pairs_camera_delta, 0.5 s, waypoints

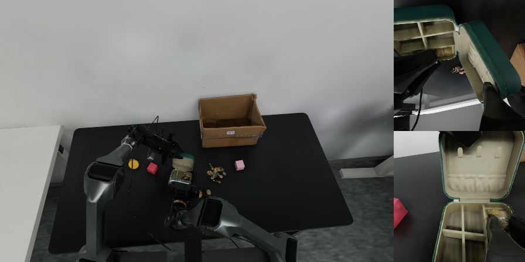R -51 220 1066, 14 -52 85, 98 17 -5, 18. L -73 104 1050, 69 41 60, 19 -90 39, 21. Camera 1050, 1 -55 -83

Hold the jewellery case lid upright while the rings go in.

R: position x=+0 y=+0 z=+0 rotation rx=-0.1 ry=-0.1 rz=+0.0 grip=-4 | L: position x=+4 y=+22 z=+3 rotation rx=+17.3 ry=-6.2 rz=+16.2 grip=-2
